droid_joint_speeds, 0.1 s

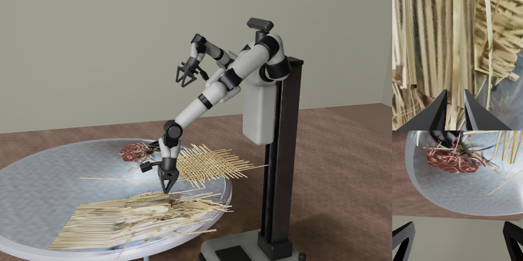R joints 52 78 112 -141 14 -69 -86, 280 -259 343, 56 -3 -83, 1 100 -2, 89. L joints -67 13 -101 -31 111 42 5, 511 259 57, 17 10 -98, -9 -99 -11, 17. Camera 910 1703 847, -32 -88 -34, -94 34 0

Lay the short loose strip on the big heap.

[0.00, 0.00, 0.00, 0.00, 0.00, 0.00, 0.00, 0.01, 0.00, -0.02, 0.01, 0.06, -0.02, 0.00, -0.01, 0.80]
